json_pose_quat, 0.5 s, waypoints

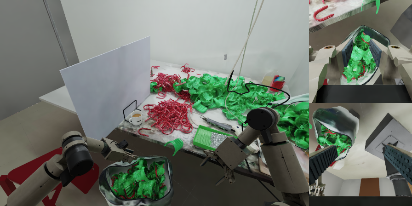R 483 -216 115, -9 43 -90, -86 -49 -14, 76. L 583 104 105, 40 -47 -79, -76 -65 0, 31. Base. Head 0 36. Camera 165 -2 695, 82 1 -58, 0 -100 -1
{"right": {"position": [0.483, -0.216, 0.115], "rotation": [0.168, -0.851, 0.476, 0.148], "gripper": 0.076}, "left": {"position": [0.583, 0.104, 0.105], "rotation": [0.135, 0.858, -0.398, 0.295], "gripper": 0.031}, "base": [0.000, 0.000, 0.000], "head": [0.000, 0.627]}

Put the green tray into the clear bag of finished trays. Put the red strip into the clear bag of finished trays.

{"right": {"position": [0.484, -0.216, 0.115], "rotation": [0.168, -0.851, 0.475, 0.148]}, "left": {"position": [0.583, 0.104, 0.106], "gripper": 0.030}, "base": [0.026, 0.000, 0.006]}
